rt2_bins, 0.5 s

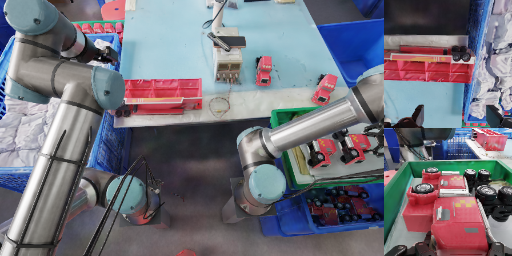R 168 -709 61, 4 81 -58, 100 -4 0, 68. L 368 287 414, 48 -1 -88, 1 100 0, 87. Camera -163 25 930, 47 -3 -88, -7 -100 -1

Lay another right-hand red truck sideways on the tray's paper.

0 128 129 125 128 128 128 171 128 128 128 128 128 128 1
